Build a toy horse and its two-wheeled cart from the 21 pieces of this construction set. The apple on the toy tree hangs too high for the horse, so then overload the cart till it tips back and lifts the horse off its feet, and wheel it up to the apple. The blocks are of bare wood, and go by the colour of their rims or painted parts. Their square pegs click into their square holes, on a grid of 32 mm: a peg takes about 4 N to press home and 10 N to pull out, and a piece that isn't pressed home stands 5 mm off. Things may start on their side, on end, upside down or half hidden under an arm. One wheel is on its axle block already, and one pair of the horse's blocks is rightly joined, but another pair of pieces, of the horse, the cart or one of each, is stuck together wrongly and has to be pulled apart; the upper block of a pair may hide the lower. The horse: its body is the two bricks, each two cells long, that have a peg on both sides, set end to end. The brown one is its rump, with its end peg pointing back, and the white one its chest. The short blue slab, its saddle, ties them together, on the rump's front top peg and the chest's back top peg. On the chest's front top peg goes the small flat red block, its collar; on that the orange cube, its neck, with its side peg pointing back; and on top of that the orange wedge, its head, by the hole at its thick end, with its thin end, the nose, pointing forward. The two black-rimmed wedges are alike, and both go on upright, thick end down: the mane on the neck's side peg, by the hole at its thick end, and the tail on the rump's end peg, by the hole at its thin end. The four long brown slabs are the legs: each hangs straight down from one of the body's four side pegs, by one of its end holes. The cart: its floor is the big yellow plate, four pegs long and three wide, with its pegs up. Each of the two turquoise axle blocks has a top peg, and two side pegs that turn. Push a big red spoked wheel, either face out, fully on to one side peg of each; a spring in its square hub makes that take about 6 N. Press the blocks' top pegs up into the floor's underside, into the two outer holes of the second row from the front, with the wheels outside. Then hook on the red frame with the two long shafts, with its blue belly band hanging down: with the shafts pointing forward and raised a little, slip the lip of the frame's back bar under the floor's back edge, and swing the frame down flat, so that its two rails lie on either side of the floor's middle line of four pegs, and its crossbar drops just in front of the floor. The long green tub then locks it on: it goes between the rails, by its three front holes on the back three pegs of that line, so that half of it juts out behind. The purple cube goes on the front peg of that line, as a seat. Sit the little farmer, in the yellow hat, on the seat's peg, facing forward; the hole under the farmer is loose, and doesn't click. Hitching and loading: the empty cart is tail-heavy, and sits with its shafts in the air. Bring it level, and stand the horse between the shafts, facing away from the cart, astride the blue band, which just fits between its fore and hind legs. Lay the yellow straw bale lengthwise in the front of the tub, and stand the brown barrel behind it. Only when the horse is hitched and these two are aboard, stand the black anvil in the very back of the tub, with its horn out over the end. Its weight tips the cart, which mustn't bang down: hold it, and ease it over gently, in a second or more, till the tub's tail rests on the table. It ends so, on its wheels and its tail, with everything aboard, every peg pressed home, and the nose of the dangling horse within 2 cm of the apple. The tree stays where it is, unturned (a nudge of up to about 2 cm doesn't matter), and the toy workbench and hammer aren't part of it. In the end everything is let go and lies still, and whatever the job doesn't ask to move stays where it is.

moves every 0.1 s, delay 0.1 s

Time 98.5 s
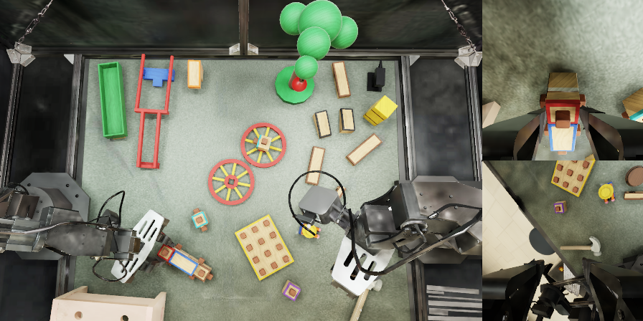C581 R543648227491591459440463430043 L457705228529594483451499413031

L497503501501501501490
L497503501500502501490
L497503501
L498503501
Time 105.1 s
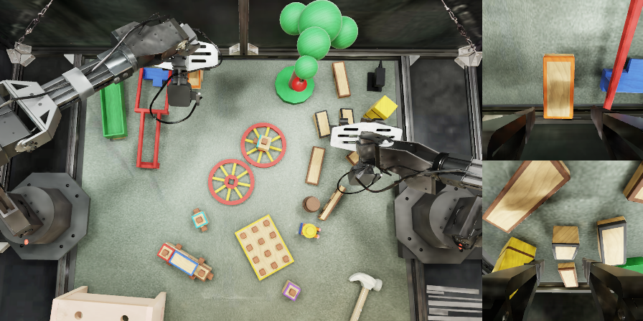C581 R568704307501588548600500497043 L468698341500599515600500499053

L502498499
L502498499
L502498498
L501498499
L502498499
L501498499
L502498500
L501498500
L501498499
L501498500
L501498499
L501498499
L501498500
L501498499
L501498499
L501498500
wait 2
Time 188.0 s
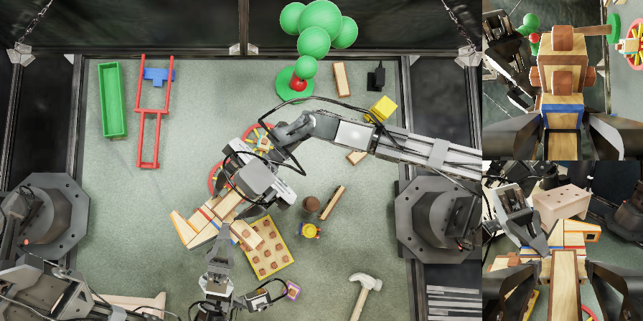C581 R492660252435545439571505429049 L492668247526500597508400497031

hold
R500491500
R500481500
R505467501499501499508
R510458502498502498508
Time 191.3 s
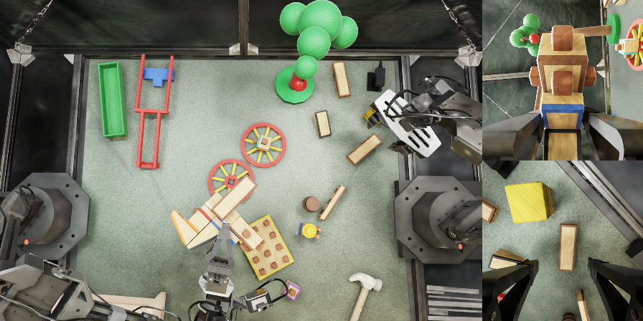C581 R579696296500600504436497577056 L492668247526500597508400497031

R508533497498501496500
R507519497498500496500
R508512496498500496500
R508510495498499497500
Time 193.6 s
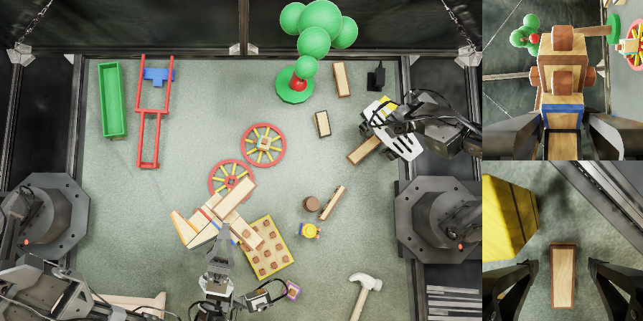C581 R581711295504600502437501577056 L492668247526500597508400497031

R500504501
hold
hold
hold
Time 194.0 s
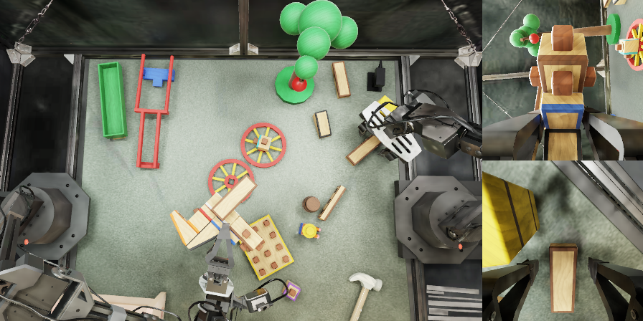C581 R581712295504600502437501577056 L492668247526500597508400497031

R499500500500500501460
R499500501500500501460
R500500500500500500460
R500500501500500500470
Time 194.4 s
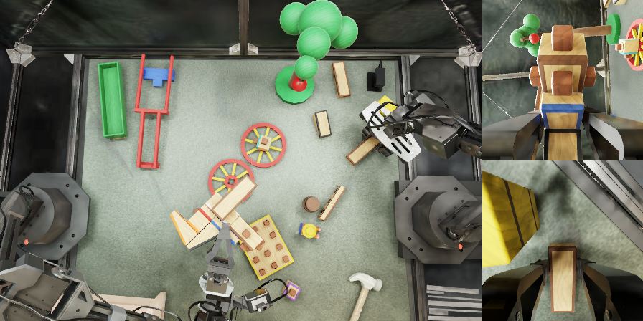C581 R581712295503600502437501578031 L492668247526500597508400497031

R500500500500500500470
R500500500500500500470
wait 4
R500490500
R500482500
R496466499501495501490
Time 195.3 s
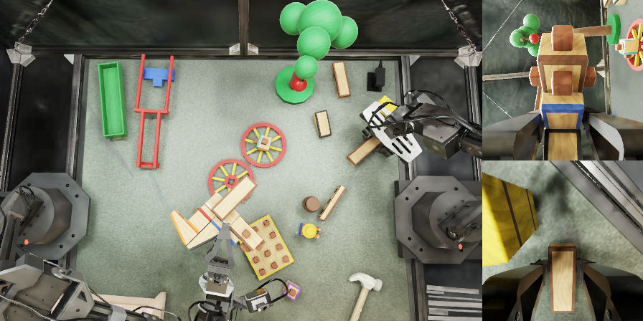C581 R582711294504600501437502578031 L492668247526500597508400497031

R492455500502489502490
R485444494502475502490
R479438488502464501490
R475437484503458502490
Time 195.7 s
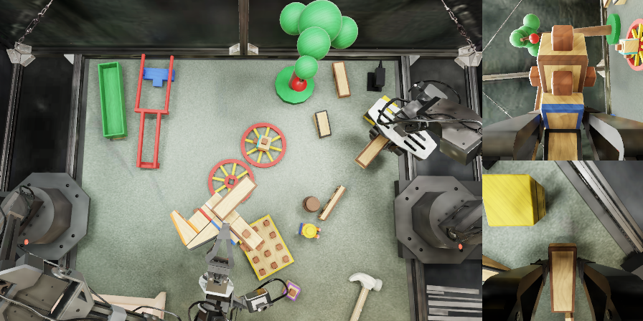C581 R579694292504600502419502559031 L492668247526500597508400497031

R475440482502456502490
R476443482502456502490
R475446482502456502490
R474448481502455502490
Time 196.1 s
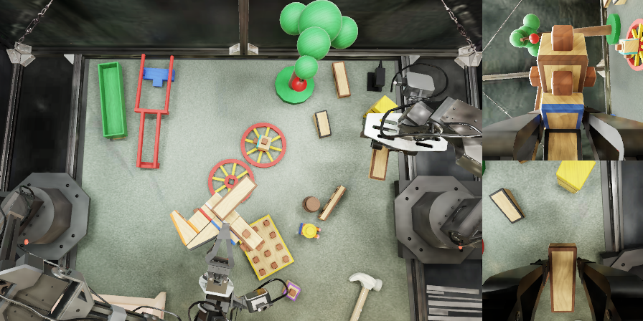C581 R572676285501600504400501508031 L492668247526500597508400497031

R474449481502455502490
R473451481502456502490
R472453481503456502490
R469456481502456502490
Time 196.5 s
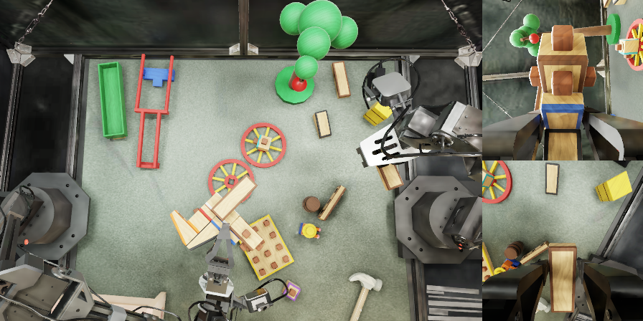C581 R564660278498600506411501454031 L492668247526500597508400497031

R467459480502455502490
R464462479502455502490
R461465478502455502490
R457469476502456502490
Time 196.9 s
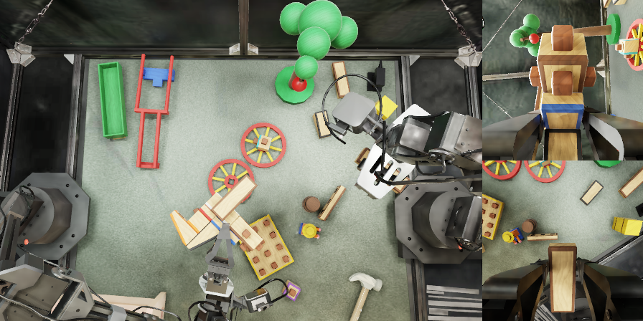C581 R553648271495600505450502414031 L492668247526500597508400497031

R454472474502456502490
R449477471502456503490
R446481468502455503490
R441489464502455503490
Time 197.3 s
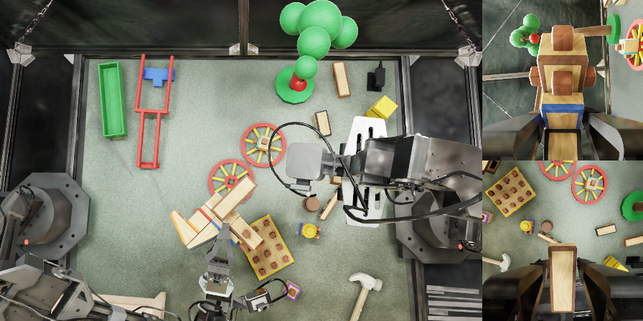C581 R538642263493600504503504400031 L492668247526500597508400497031

R439495460502455502490
R436506457502458502490
R436514454502460502490
R444521459501468503490
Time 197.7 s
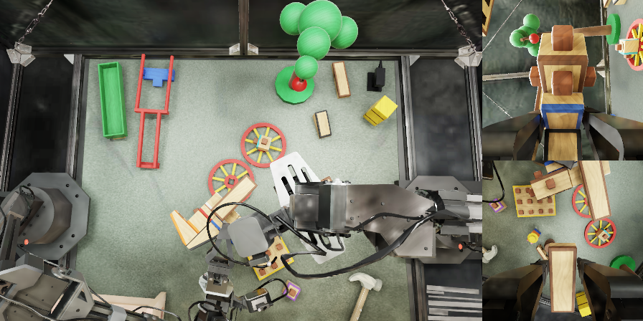C581 R519645252493600503548506412031 L492668247526500597508400497031

R452526464501474503490
R470524477500485503490
R484522487499493504490
R493509493499497504490
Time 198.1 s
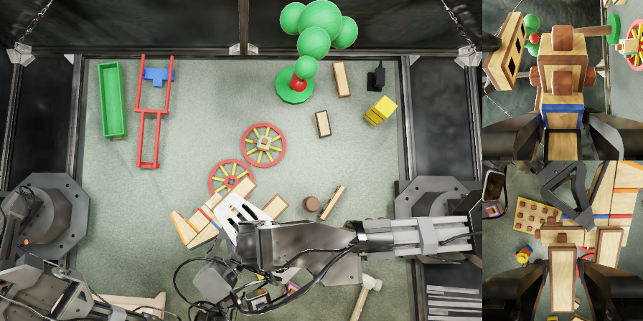C581 R505657243492600502570507429031 L492668247526500597508400497031

R497502494
R499495494
R499494494
R500494494
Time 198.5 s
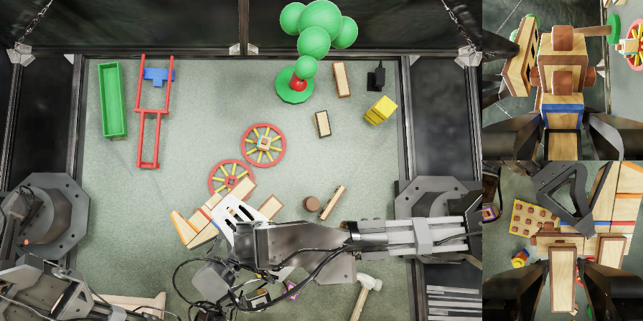C581 R504659243491600502571508430031 L492668247526500597508400497031

R499494495
R500494494
R500494495
R500495497
R500495499
R500496500
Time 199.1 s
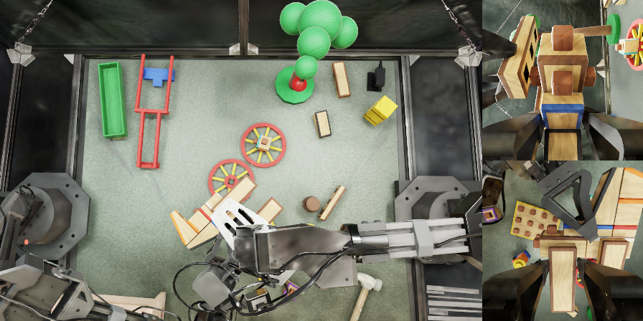C581 R504659242490600501571508430031 L492668247526500597508400497031

R500496500
hold
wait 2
R499497500499501499490
R498495499499502499490
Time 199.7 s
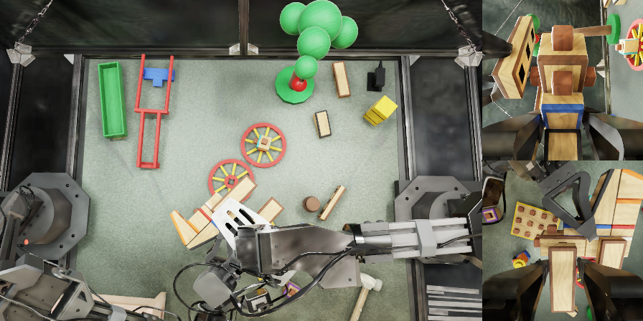C581 R504658242490599501571508430031 L492668247526500597508400497031

R498499500
R497505501
R498508501
R498510500
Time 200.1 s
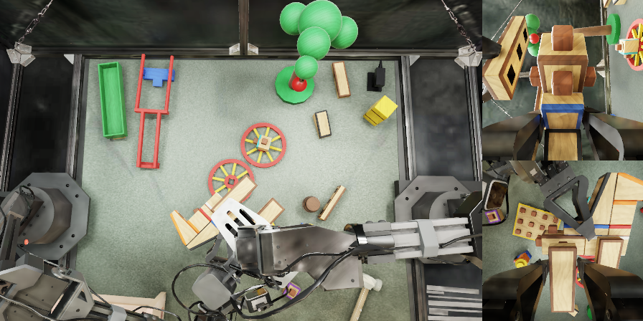C581 R504656241489599500571508430031 L492668247526500597508400497031

R499509501
R500510501
R500510501500502497490
R500509501500502497490
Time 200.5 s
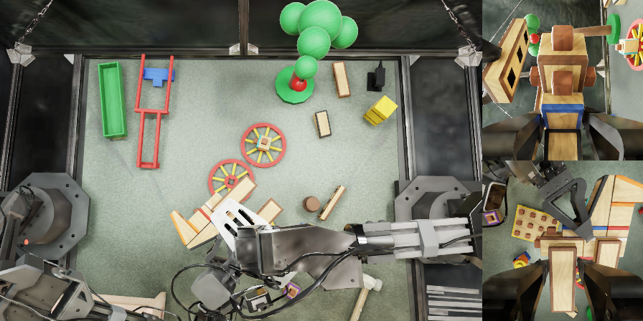C581 R503656241488599500570508430031 L492668247526500597508400497031

R501510502
R500509501
R500506502
R500504502
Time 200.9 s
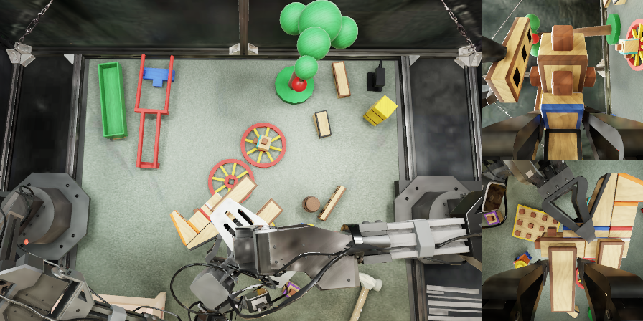C581 R503658241490600500570507429031 L492668247526500597508400497031

R500503501
R501502501
hold
hold
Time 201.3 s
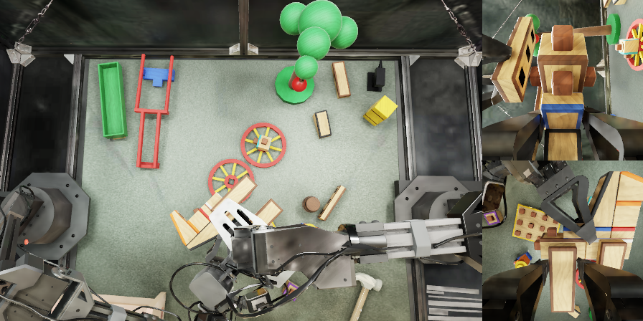C581 R504658241491600500570506429031 L492668247526500597508400497031

hold
R500497501
R500494502
R499494502
R498496502
R497499500
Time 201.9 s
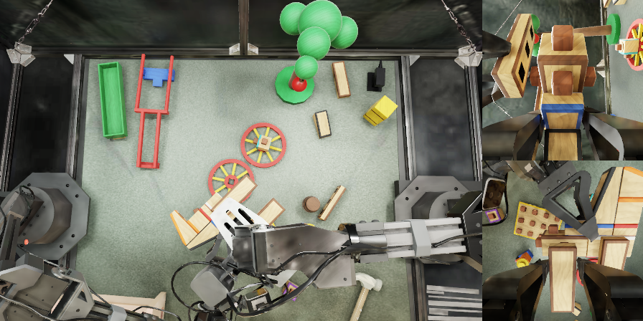C581 R504658242492600500570506429031 L492668247526500597508400497031

R497500501
R497502500
R498501501
hold
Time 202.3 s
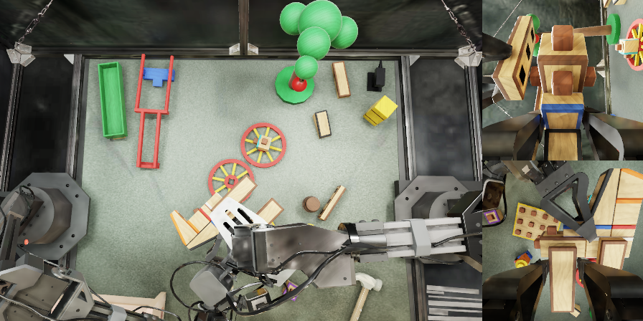C581 R504658242491600500570506429031 L492668247526500597508400497031

hold
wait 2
R499502500
R500503500
R500504500
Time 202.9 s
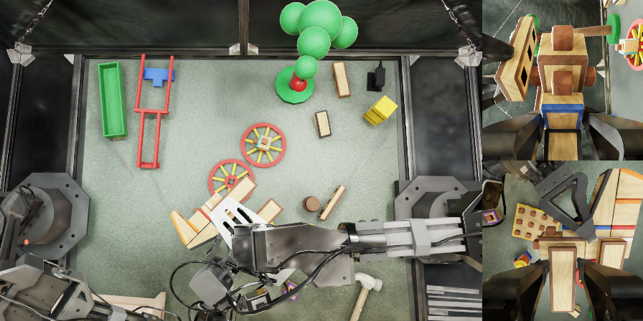C581 R503659242491600500570506429031 L492668247526500597508400497031

R500504500
R500504500
R500504500
R499503500
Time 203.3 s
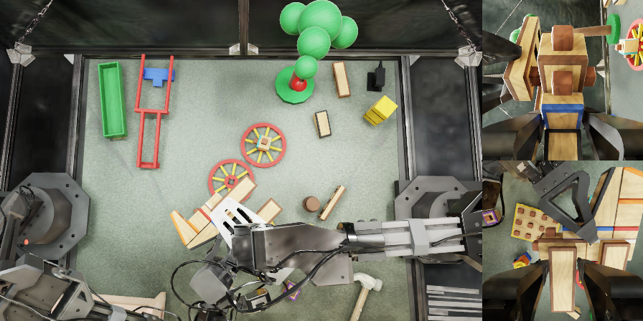C581 R503660242491600500570506429031 L492668247526500597508400498031

R500504500
R500505500
R500506501
R500507501500501499490
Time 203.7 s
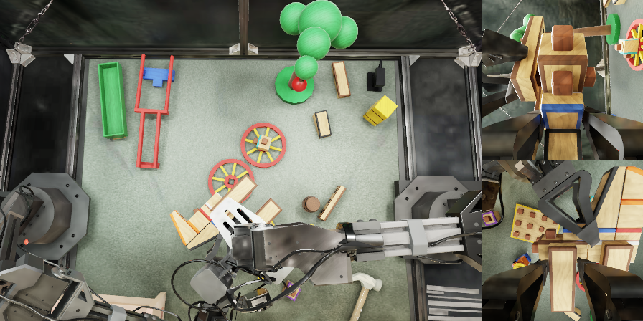C581 R503662241491600500570506429031 L492669247526500597508400498031

R501508502
R501510501500500498490
R501511501
R501512502500500497490
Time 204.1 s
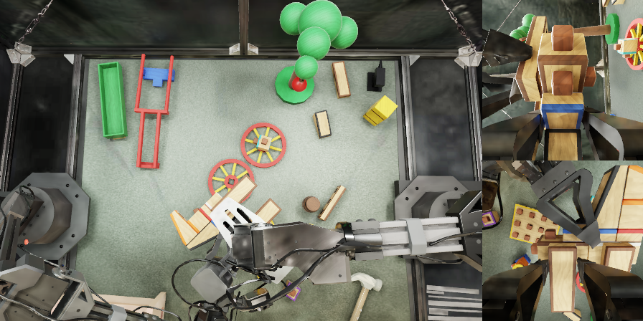C581 R503663241491600500570506429031 L492669247526500597508400498031

R501513502501500497490
R502515502501500496490
R501517501501501496490
R500500500500500500490 L501498499
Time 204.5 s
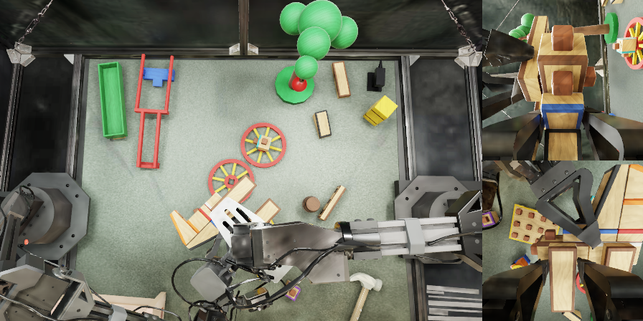C581 R503664242491600500570506429031 L492669247525500597509400498031

R500500500 L501498499
L501496499
R501503500 L501497500
R501505500500502499490 L501498500
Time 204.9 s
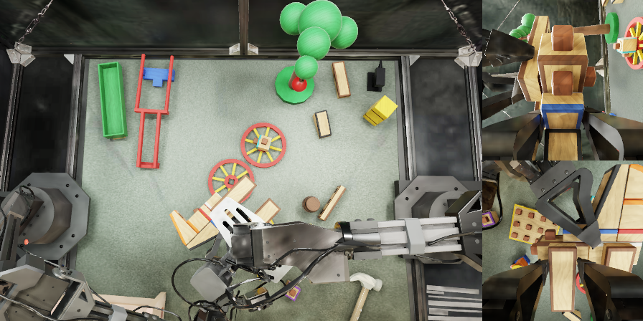C581 R503664242491600500570506428031 L492669247525500597509400498031

R501506500500503499490 L501498499
R501506500502503497490 L501498499
R500506501503502495490
R500507500502500495490
R500507500500498495490
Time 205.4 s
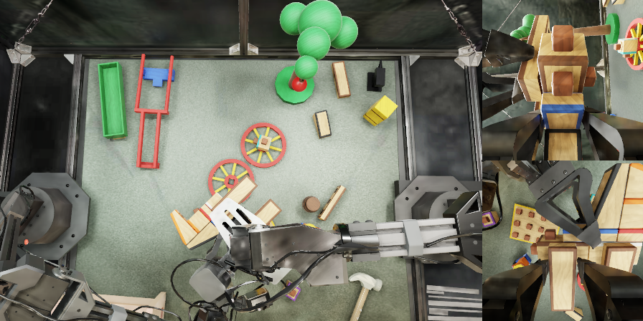C581 R503663241493600501569506428031 L492669247526500597509400497031

R500507501498497497490
R500507501495496499490
R500508501495497501490
R499507500496498504490
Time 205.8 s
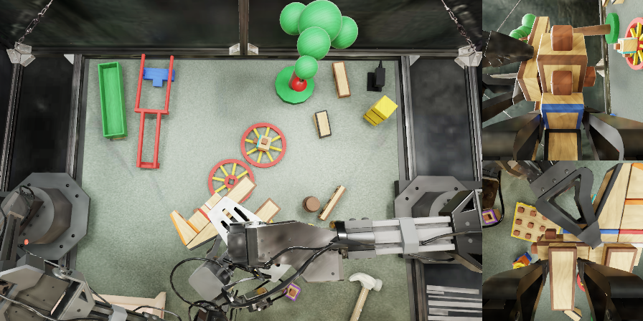C581 R503664242493600498571503430031 L492669247526500597509400498031

R500507499498502503490
R500506499500504503490
R500506500503504502490
R499506500505503502490
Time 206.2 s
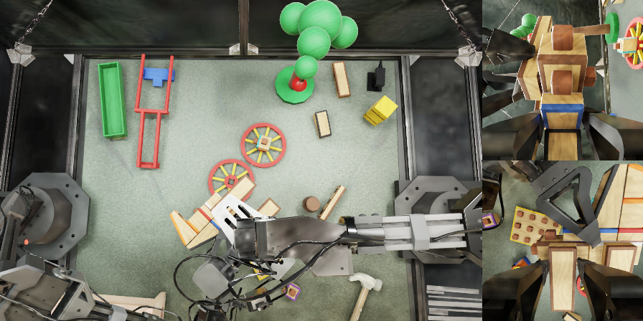C581 R503664242488599497569506428031 L492669247526500597509400498031

R500507500506500498490
R500506500506497496490
R500506500502498495490
R499506502498500496490
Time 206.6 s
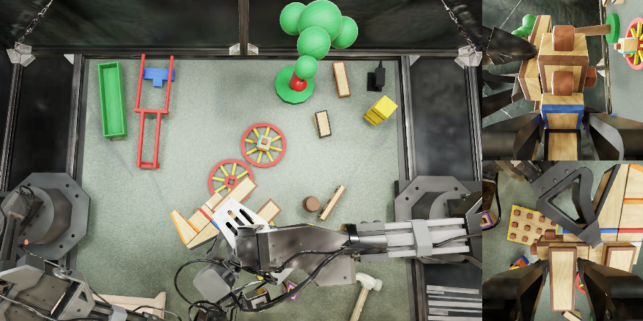C581 R503664241489599502569509428031 L492669247526499597509400497031

R500507501498500497490
R500507500
R500507500
R500507501
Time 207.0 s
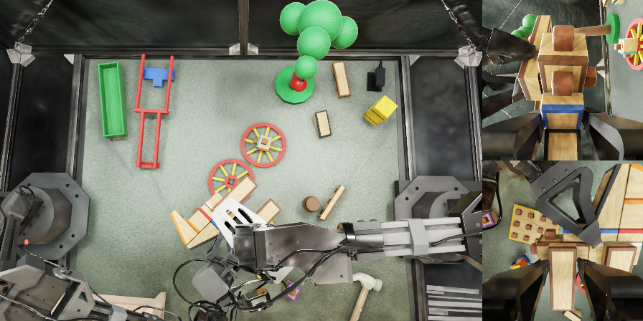C581 R503664242490600500569507428031 L492669247526500597508400497031

R500507501
R499507500
R499507501
R499507500
R499507500
R499507500
R499506500
R500508501
R500507500
R500505500
R500502501
R499500500
R499500500
R499499500
R499499501
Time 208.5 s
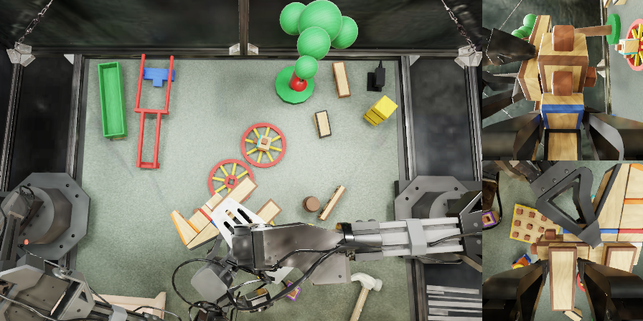C581 R503663241491600500569506428031 L492669247526499597508400497031

R499499500
R499498501 L500502501
R499497500 L500502500
R499497500500500501490 L499502501
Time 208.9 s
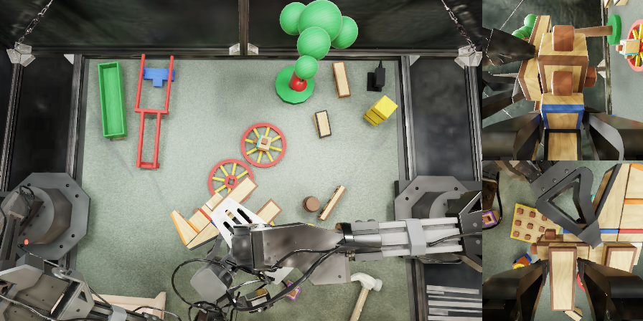C581 R504663241492600500569506428031 L492668247526499597507400497031

R498497500 L499503501
R499496500 L499503501
R499495500 L500503501
R499494501 L499503501
R499493501 L499503500
R498492501
R499491500 L500503500
R499491500 L499503501
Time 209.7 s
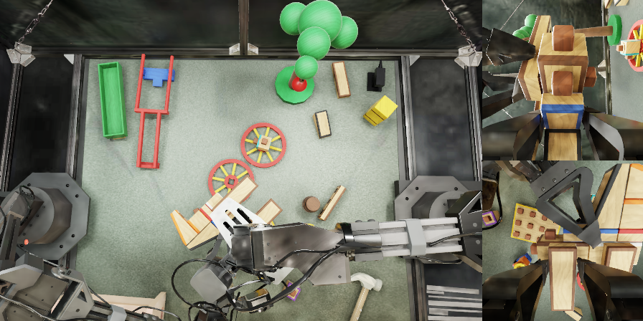C581 R504662241492600500569506428031 L492668247526499597507400497031

R498491500 L499503501
R498492500 L499504501
R498492500 L499503500
R498491501 L499503500
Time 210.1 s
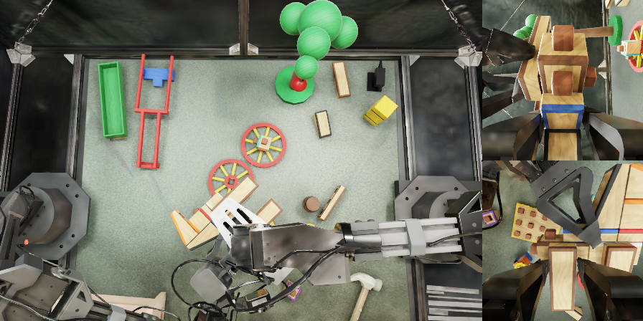C581 R504662241492600500569505428031 L492668247526499596507400497031

R498492500 L500504501
R498492501 L499504501
R498493500 L499503500
R500500500500500500490 L500505500
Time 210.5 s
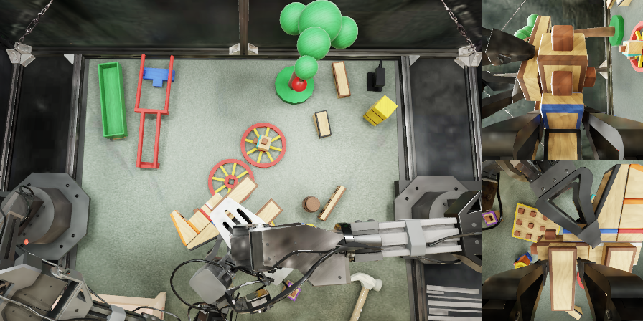C581 R503661241492600500569506428031 L492667247526498597506400497031

R500500500 L499506501
L500506501
L499506501
R499502500 L500506501
R499504500 L499506500
R499503500500500500515 L500506501
R499504500500500500515 L500506501
R500504500500500500513 L500505500
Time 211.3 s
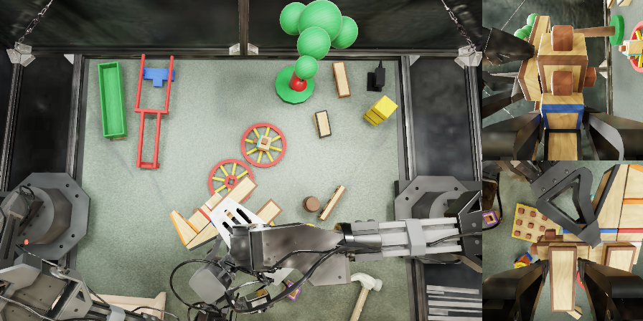C581 R503661241492600500569506428043 L492668247526501597507400499031

R500504500
R500504500
R501504500
R501504500
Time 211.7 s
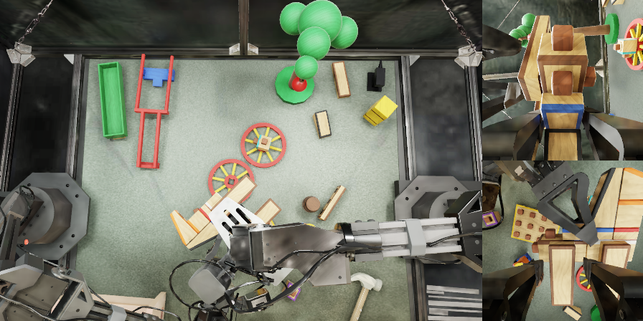C581 R503661241491600500569506428045 L492669247526500597508400498031

R501504500
R502504500
R501503501
R501502501
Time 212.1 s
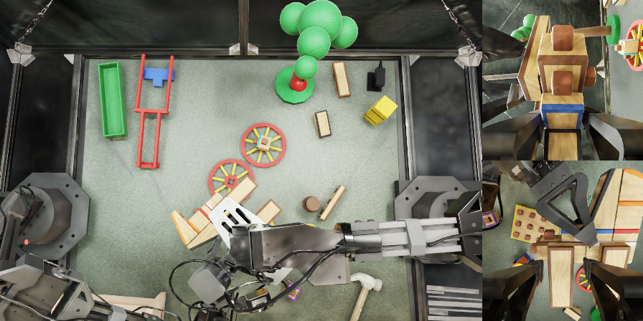C581 R503661241491600500569506428045 L492668247526500597508400498031

hold
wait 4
R500492499
R501483499
R508465506499501500513
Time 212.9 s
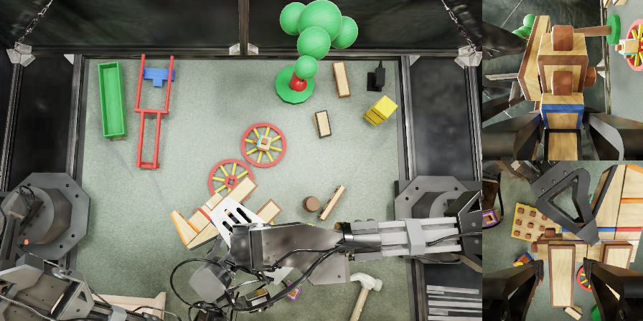C581 R504660242493600500569505428045 L492668247526500597508400498031

R514452512499502500513
R536451510495510495507
R555455505492517490500
R566476496491526484500
